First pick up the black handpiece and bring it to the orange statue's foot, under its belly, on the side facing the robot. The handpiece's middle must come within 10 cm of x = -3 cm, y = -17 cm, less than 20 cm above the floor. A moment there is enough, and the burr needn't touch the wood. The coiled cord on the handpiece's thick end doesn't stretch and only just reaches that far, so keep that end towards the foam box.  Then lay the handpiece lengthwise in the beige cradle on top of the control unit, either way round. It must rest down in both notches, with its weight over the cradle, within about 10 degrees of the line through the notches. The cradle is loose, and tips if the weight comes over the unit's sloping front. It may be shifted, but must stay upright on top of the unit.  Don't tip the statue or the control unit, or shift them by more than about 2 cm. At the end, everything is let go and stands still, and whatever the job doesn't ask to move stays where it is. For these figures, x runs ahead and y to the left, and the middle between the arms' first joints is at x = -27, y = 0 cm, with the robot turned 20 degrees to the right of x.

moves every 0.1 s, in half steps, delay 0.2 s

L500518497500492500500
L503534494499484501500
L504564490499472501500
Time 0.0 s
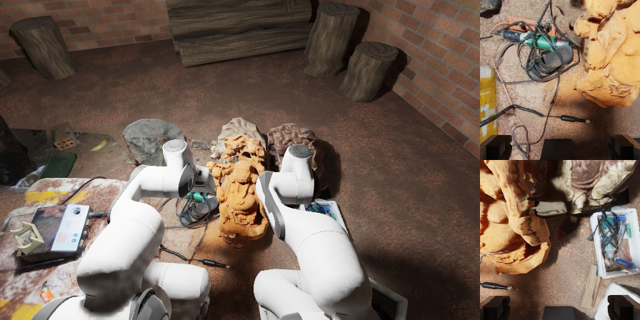C551 R551703362501600503600499497078e546620244 L455705364501600500600499496078e449619249

L506590486497462503500
L505590485497466503500
L506598483494462503500
L507600485496458501500
L507588487496462501500
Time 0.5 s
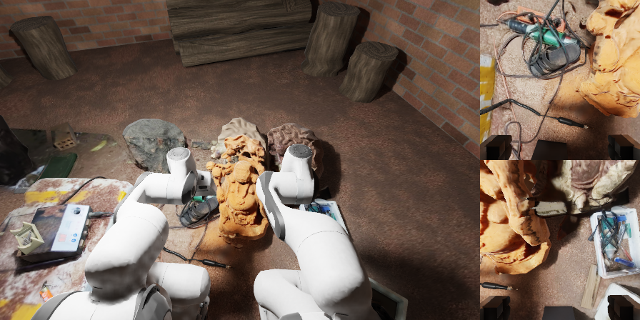C551 R551703362501600503600499497078e546620244 L455715362498600500599502513078e450618252

L506594486496462501500
L507598485496458501500
L507586487496462498500
L507594485494460500500
L506598483494458500500
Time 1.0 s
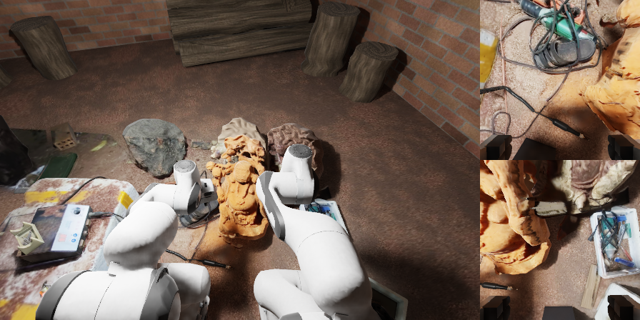C551 R551703362501600503600499497078e546620244 L456728360497600498594504533078e453616259

L506588486496462501500
L509594480496462501500
L510598479494458500500
L510586479494462500500
L512592472494460500500
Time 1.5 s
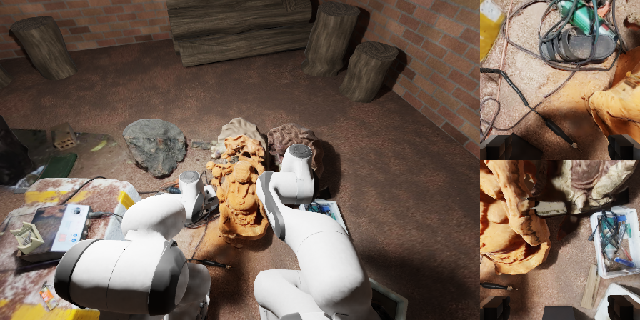C551 R551703362501600503600499497078e546620244 L457744358496600497584506554078e455614273

L515596469494458500500
L513584471496464501500
L515588464496462501500
L517590459496460501500
L516580462496464501500
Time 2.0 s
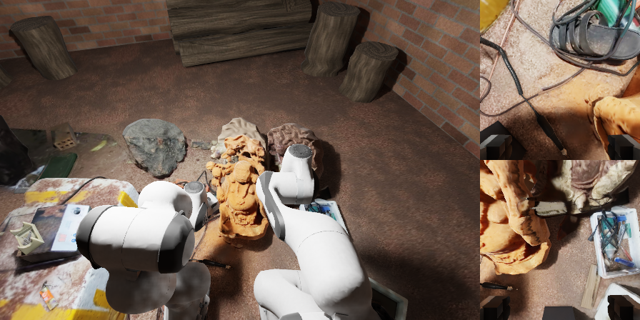C551 R551703362501600503600499497078e546620244 L460757354496600494569507572078e455614290

L522584454494464500490
L527586447494462500490
L527578447494464500500
L531578440493464498500
L538578436493464498494
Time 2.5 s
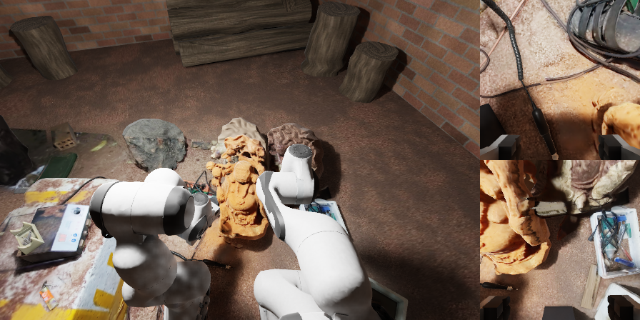C551 R551703362501600503600499497078e546620244 L463770347495600493551509586068e454618308

L540574437494466500494
L535570439494470503492
L527564441494474503500
L518556449496476504500
L511546459496478504500
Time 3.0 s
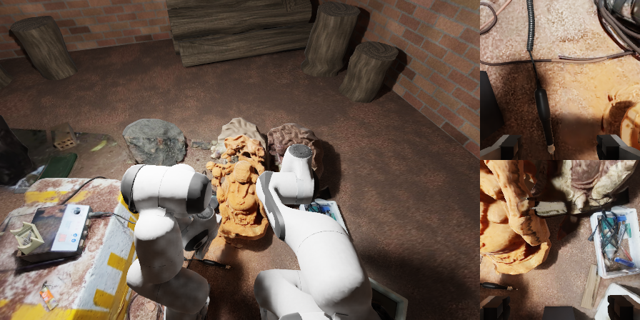C551 R551703362501600503600499497078e546620244 L470781337498599490534510593054e462625323

L506538466497480503500
L502526476497484503500
L503522480500486503500e542532524
L505522482500488503500e543530519
L509522480500490503500
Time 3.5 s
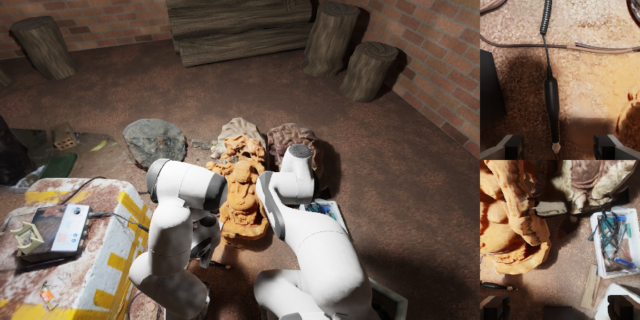C551 R551703362501600503600499497078e546620244 L472786332498599488526512596054e470631329

L509524478499490501500
L508526479497490500500
L505524482499492501500
L502520487499494501500
L502516490
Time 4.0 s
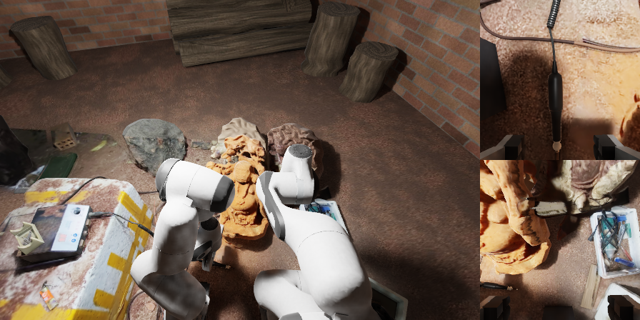C551 R551703362501600503600499497078e546620244 L473788330498599488521512597054e474634331

L503514494
L502512496
L500512497
L500512497
L499510499
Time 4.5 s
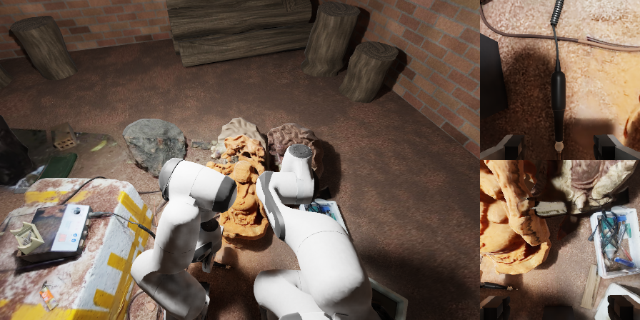C551 R551703362501600503600499497078e546620244 L473789328498599488519512597054e476636332

L499508501
hold
hold
hold
L500496500
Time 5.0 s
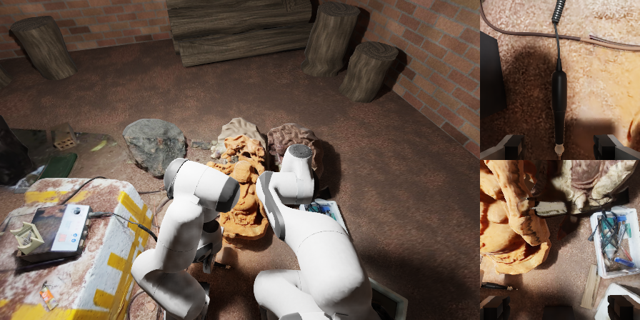C551 R551703362501600503600499497078e546620244 L473791328497599487519513597054e478638334

L500496500
L500496500
L500496500
L500496500
L500496500
L500496500
L501496499
L501496499
L501496499
L501496499
L501496499
L501496499
L500496497
L496518496
L492540491
L485568487
L479596481
L476612481496504501500
L480604488494506503500
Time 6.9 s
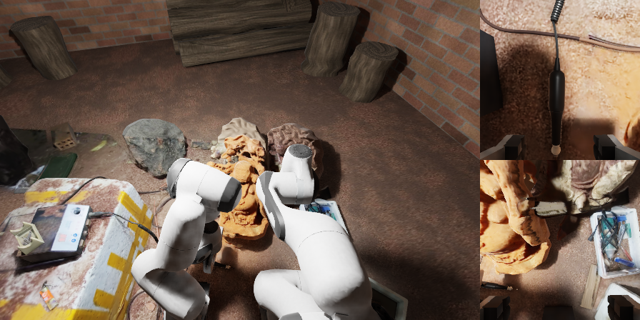C551 R551703362501600503600499497078e546620244 L473793328498599489516511598054e481643337

L486598491496508501496
L490586496497506500500
L494576497499506499500e515596541
L496562496497506500505
L497556494
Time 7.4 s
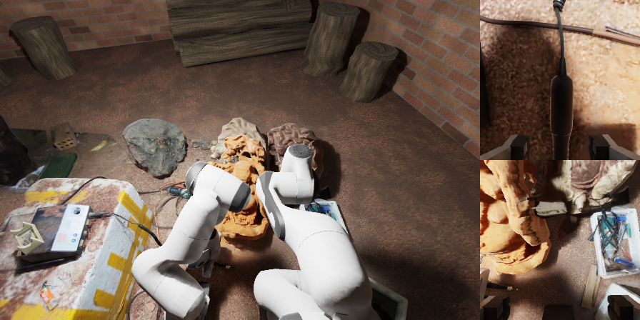C551 R551703362501600503600499497078e546620244 L470806326497599488517512598049e487659345

L497550494
L494548497
L494548497
L496546496
L496546496
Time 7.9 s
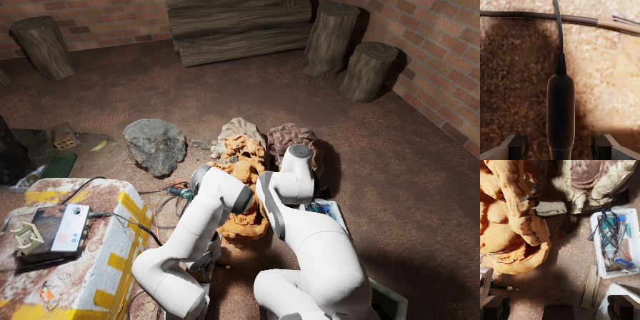C551 R551703362501600503600499497078e546620244 L470810326496599488518513598050e489665347

L496544493e484554529
L494538494e482548528
L497534494
L496528496
L496526498
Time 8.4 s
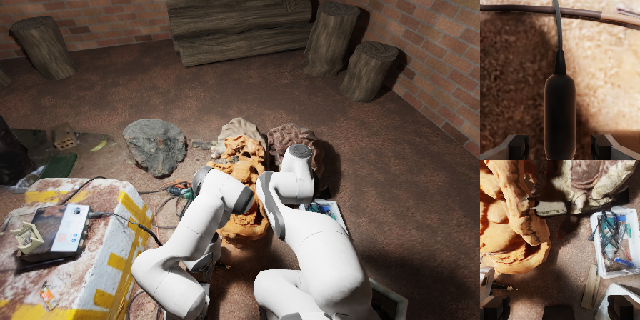C551 R551703362501600503600499497078e546620244 L470813325496599488518513598050e490669348

L497526497
L497526497
L497524497
L497520497
L499512499
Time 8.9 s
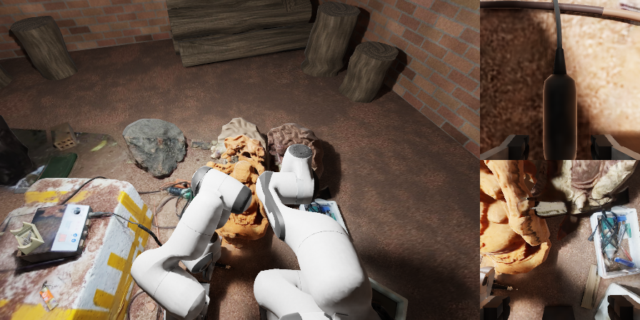C551 R551703362501600503600499497078e546620244 L470815325497599487519513597050e488671350

hold
L503496503
L504492504
L504492504
L504492504503500500460
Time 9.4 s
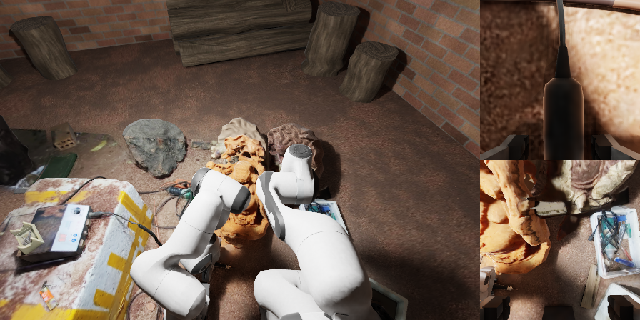C551 R551703362501600503600499497078e546620244 L469818325497599486519514597050e487674351

L504492504503500500460
L504492504503500500463
L503492503503500500472
L503492503503500500472
L503492503503500500472
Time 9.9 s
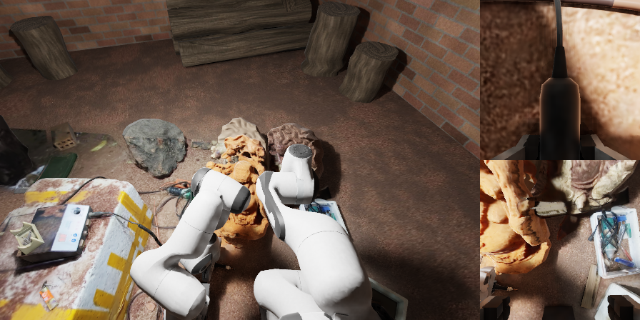C551 R551703362501600503600499497078e546620244 L469818325497599486519514597029e487674351

L506470506501496499490
L507448507501494499490
L508404512501486499490
L505364509499480501490
L508334506496472501490
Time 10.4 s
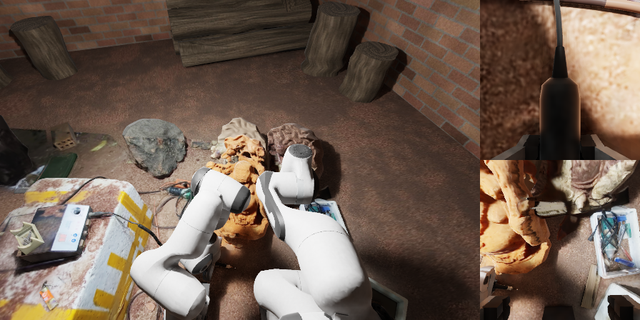C551 R551703362501600503600499497078e546620244 L470816326498599489518512598029e487671350

L511318503496466501490
L507354493496472501490
L530372488497466497490
L550392483499460496490
L573420480502456493490
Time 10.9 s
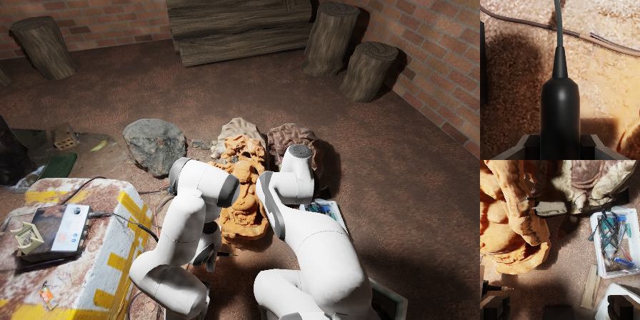C551 R551703362501600503600499497078e546620244 L474794332501600492505508600029e478644339

L584438484503456494490
L570458483504466499490
L573470478503470497490
L574478479503468497490
L577482482506466497490
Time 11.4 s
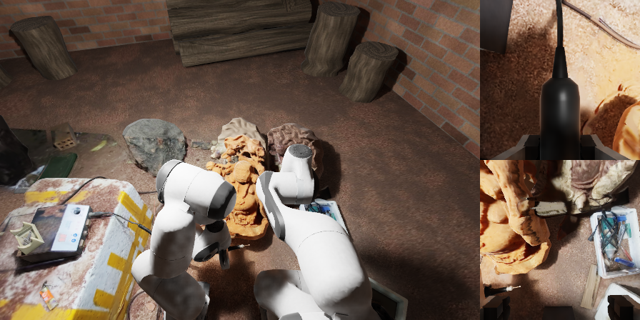C551 R551703362501600503600499497078e546620244 L490782332509600498481504598029e478630324

L577486485504468499490
L571490488504474499490
L564492492501478499490
L552494494501480499490
L540496495500482500490
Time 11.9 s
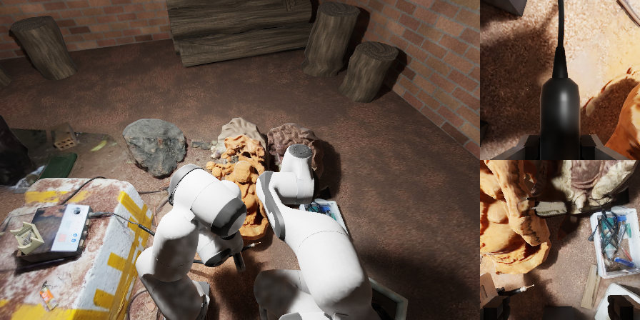C551 R551703362501600503600499497078e546620244 L503780330512599504466500594029e484630317

L524498496499486501490
L519498493499488501490
L517500495499488501490
L517500495499488501490
L521500493499488501490
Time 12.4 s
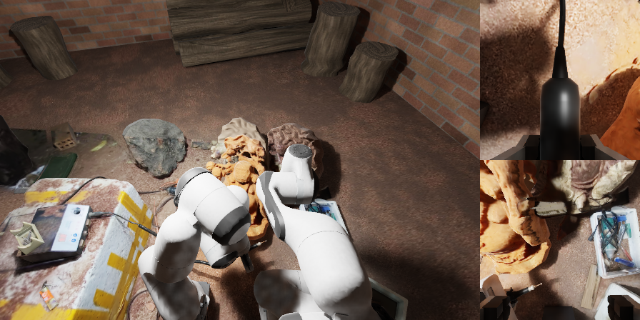C551 R551703362501600503600499497078e546620244 L510779330513599507460499592029e488630314

L521502493499488501490
L520502492499488501490
L514502492497490503490
L509504492496492501490
L504504493496494501490
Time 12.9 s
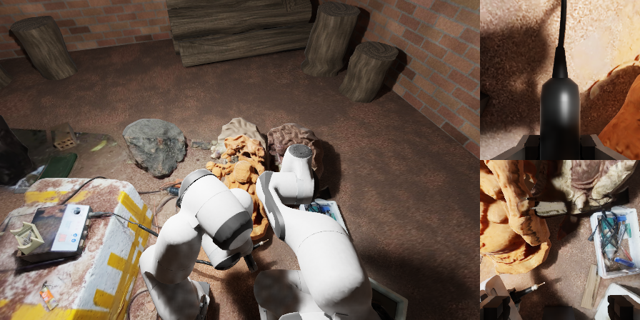C551 R551703362501600503600499497078e546620244 L513779330514599509457498590029e490630312

L502504496496494501490
L502504496497494503490
L500504497497494503490
L500504497497494503490
L500504497497496503490
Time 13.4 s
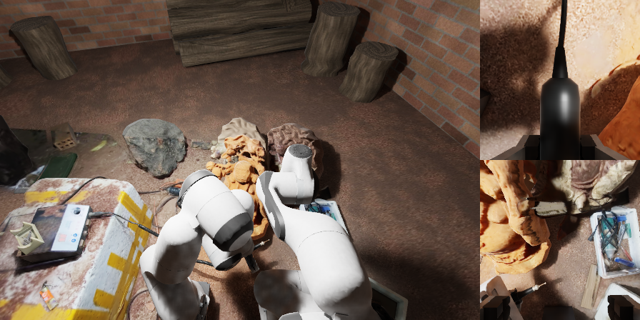C551 R551703362501600503600499497078e546620244 L514779330514599509456498590029e490630311

L500504497
hold
hold
hold
hold
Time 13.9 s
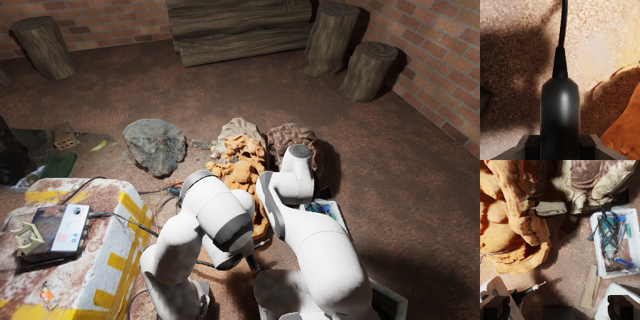C551 R551703362501600503600499497078e546620244 L514779329513599508454499589029e490630311

hold
L497496500497508503490
L497492500497516506490
L496482498493530510490
L493470498493542513490
L490456501491550514490
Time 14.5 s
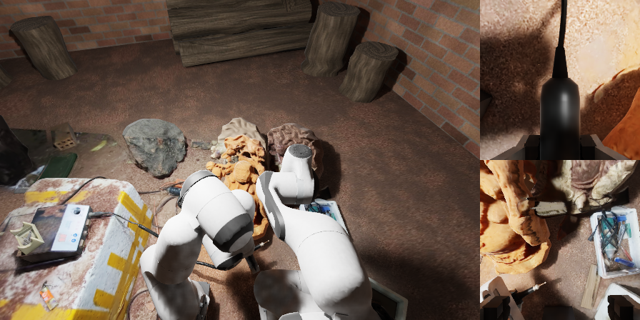C551 R551703362501600503600499497078e546620244 L513780328510599506456499590029e489629311

L487448507491554514490
L481442509493554513490
L476440512491556511490
L466434519493558510490
L457432527494558508490
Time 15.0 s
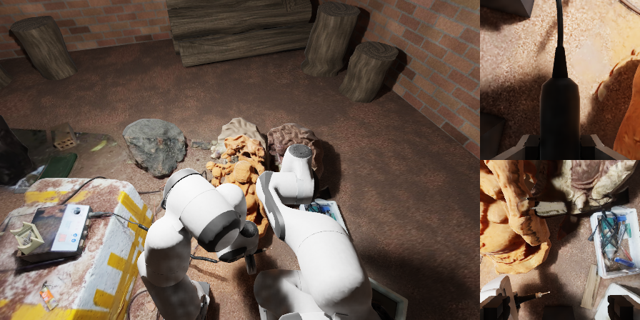C551 R551703362501600503600499497078e546620244 L513776327500600497482503598029e480624308

L442424541496558507490
L430418548497556506490
L415410556498558504490
L404400561501558501490
L392392567503556500490
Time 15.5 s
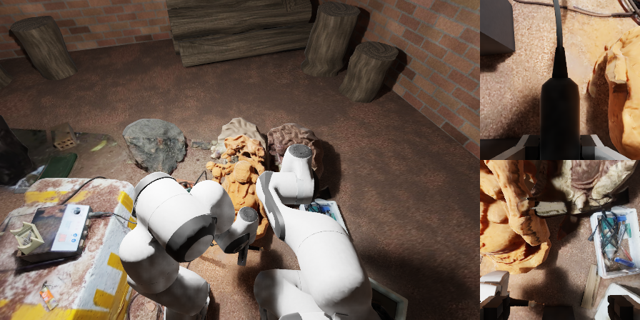C551 R551703362501600503600499497078e546620244 L508766333494599490515511598029e467617299

L384388569503554497490
L376384561502550496490
L372384548502548493490
L371384532503546494490
L369384520506544494490
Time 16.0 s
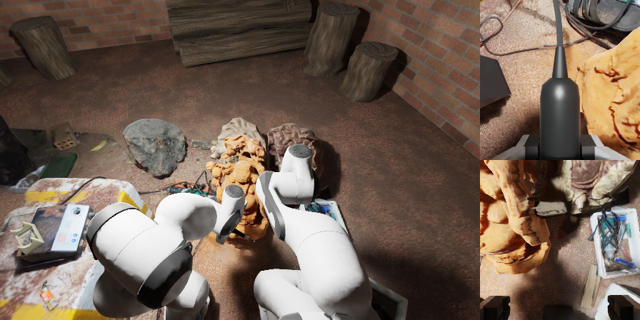C551 R551703362501600503600499497078e546620244 L492747346492599490546513588029e456613278

L365384507506542497490
L363384495507540499490
L363386487509538497490e474566334
L365386480509536497490e487572344
L366388476510534499490
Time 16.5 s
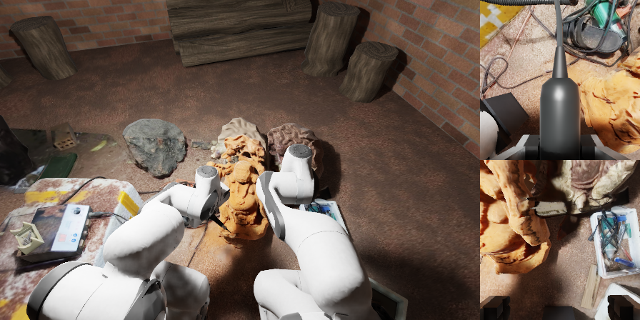C551 R551703362501600503600499497078e546620244 L471727351495599490566511574029e446618255

L368388471510532499490
L368388469510530499490
L369390464508528500490
L369392462508528500490
L368394460507528502490
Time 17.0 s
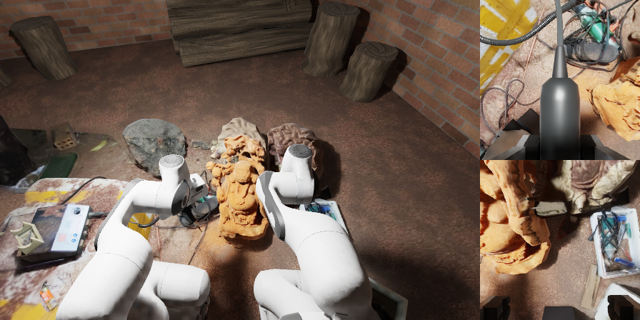C551 R551703362501600503600499497078e546620244 L449707348497600494579506561029e444628234

L368396457506528500490
L367400456506526500490
L365404454504526502490
L364406453504526502490
L377418455503524503490
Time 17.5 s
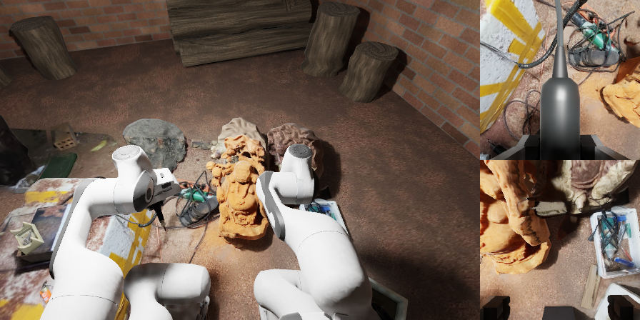C551 R551703362501600503600499497078e546620244 L426688342499600497587502550029e444636225

L389430459503522503490
L402440461503520503490
L427458470501516504490
L426462469500516506490
L420462466500516506490
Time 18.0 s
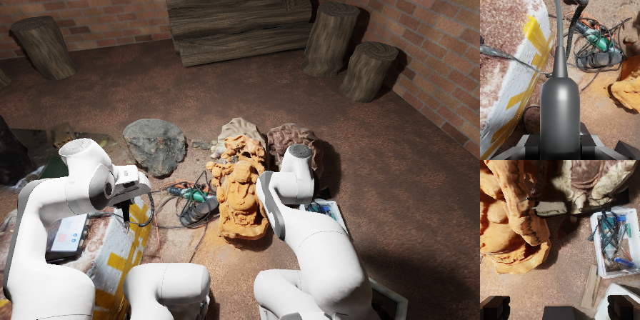C551 R551703362501600503600499497078e546620244 L406674335501600500592499539029e443638223

L409456463498516504490
L423464468498514504490e507488510
L419464467498514504490
L415466465496514507490
L403464462494516506490
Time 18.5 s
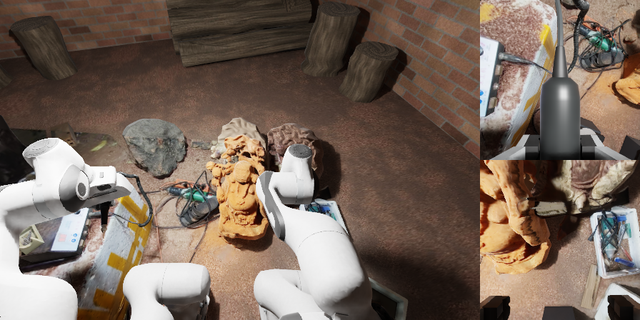C551 R551703362501600503600499497078e546620244 L394668330502600502594498533029e441638223

L419470467494514506490
L416468467494514506490
L413468464494514506490
L405464461494516506490
L420470468494514506490
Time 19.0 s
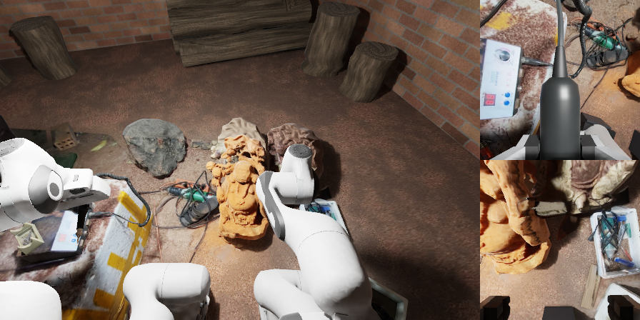C551 R551703362501600503600499497078e546620244 L383664326501600502596498528029e440637225

L424470470494514506490
L431472474494512506490
L435472476494512506490
L438474476496512504490
L445476478496512504490
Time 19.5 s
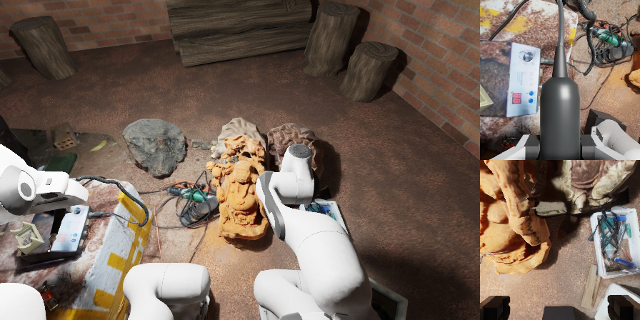C551 R551703362501600503600499497078e546620244 L369660321501600502597499523029e437635227

L459480481494510506490
L464484482494510506490
L468484484494508506490
L468486484494508506490
L466486482494508506490
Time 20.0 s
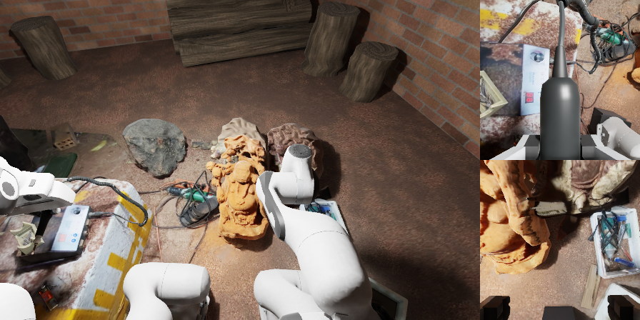C551 R551703362501600503600499497078e546620244 L364658319501600502598498521029e436634229

L465484481496508504490
L465484481496510504490
L471486484496508504490
L476488487494508506490
L480490488494506506490
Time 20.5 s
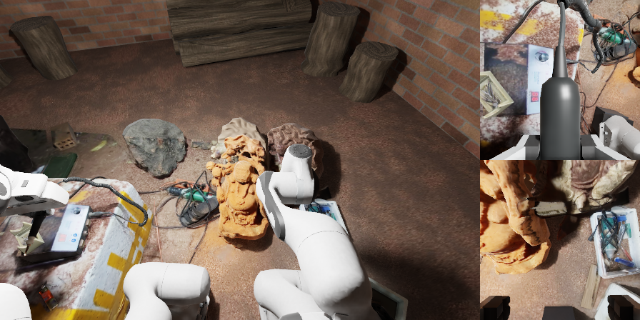C551 R551703362501600503600499497078e546620244 L361656318501600502598498519029e435633230

L483492488494506506490
L483492488494506506490
L483492488494506506490
L485492490496506504490
L490494493
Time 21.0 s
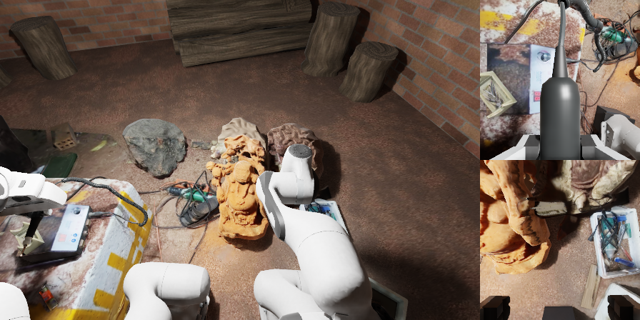C551 R551703362501600503600499497078e546620244 L360656317500600501598500518029e434633230

L494498497
hold
hold
hold
hold
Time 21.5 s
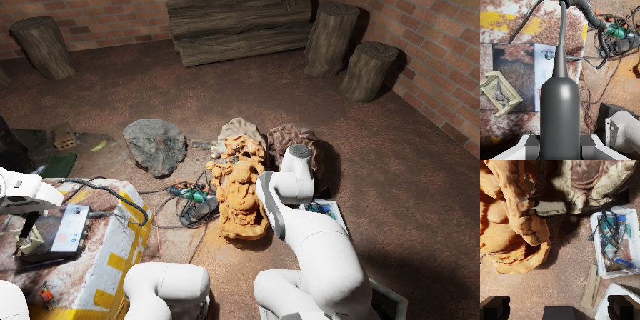C551 R551703362501600503600499497078e546620244 L358655316499600500599501516029e434632231

hold
L487508498503492500490
L473516498503484500490
L448528497504472502490
L428538503506460503490
L439532506504464504490
L435532507504460504490
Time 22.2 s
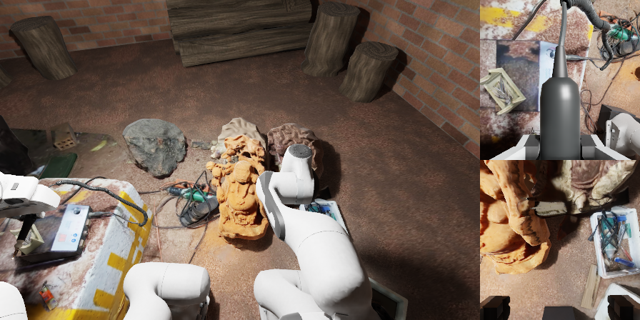C551 R551703362501600503600499497078e546620244 L354658315499600501598501522029e434632232

L430532508504456504490
L445524509504464504490
L436530508504462504490
L430532511504458504490
L443526513506464503490
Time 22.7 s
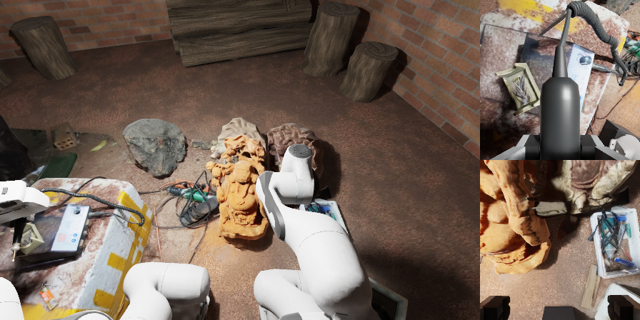C551 R551703362501600503600499497078e546620244 L341665314497600502590501543029e432629236

L437530513506460503490
L430534514506456503490
L442526514506462503490
L442536514507462502490
L446540516507464502490
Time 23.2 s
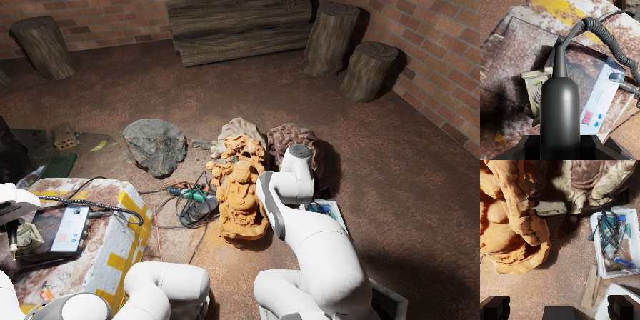C551 R551703362501600503600499497078e546620244 L330671314495600503581502559029e429627241

L449542516508464500490
L464544515508472500490
L478540515507478499490e492490527
L488536517507482499490e498490521
L495534518507484499490
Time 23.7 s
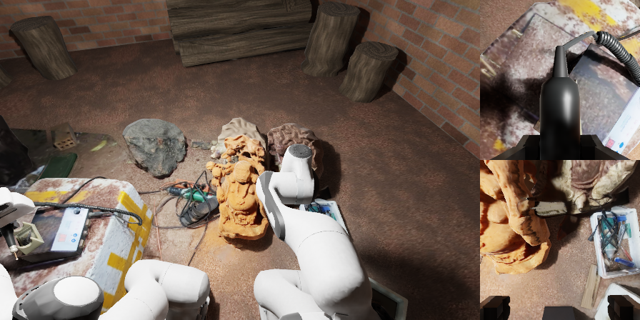C551 R551703362501600503600499497078e546620244 L320679313492600503571504571029e425625246

L501534518509486497490
L505528520509488497490
L507528519510488496490
L507530519510488496490
L507532519510488496490
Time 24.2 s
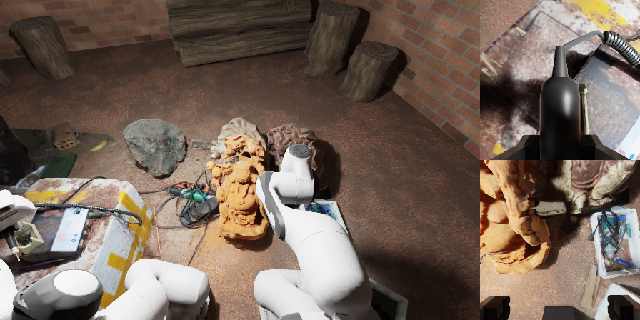C551 R551703362501600503600499497078e546620244 L319683313491600502570505572029e424625248

L508534520509488497490
L508530520509488497490
L508524520509488497490
L509520519509490497490
L509516519509490497490
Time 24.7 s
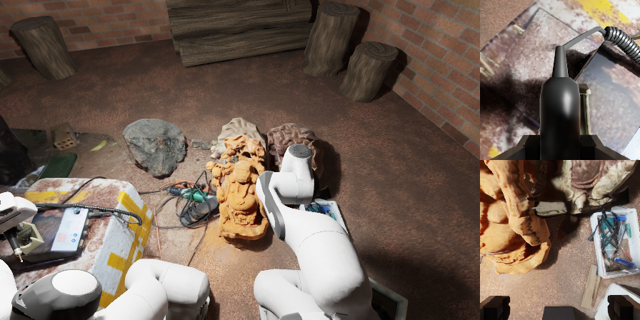C551 R551703362501600503600499497078e546620244 L319685313492600502569504572029e424625248

L509516519509490497490
L508516517509490497490
L508514514507492496490
L507510510506494497490
L503504506
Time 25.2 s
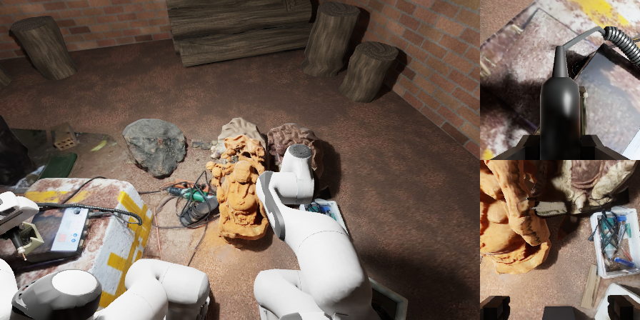C551 R551703362501600503600499497078e546620244 L319687315492600505567502574029e424625248

hold
hold
hold
hold
L499504499
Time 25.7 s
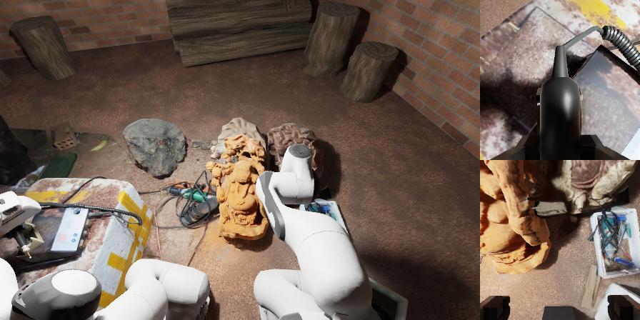C551 R551703362501600503600499497078e546620244 L320688316493600506566500575029e424625248

L500510497
L500516497
L501522499
L500520500
L501520501
L501520501
L501516501
L500514503
